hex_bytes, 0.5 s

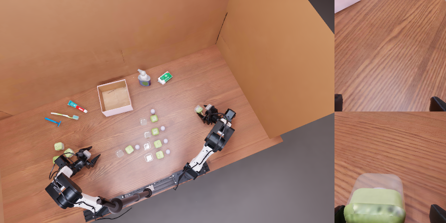R 226 1392 442, -68 37 64, 67 -4 74, 65. L -442 1378 172, 60 41 69, 76 0 -65, 69. Camera 1429, 0 95 30, 100 0 0

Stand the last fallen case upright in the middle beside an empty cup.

7F87F78018048097FA4688008008008008008003B7
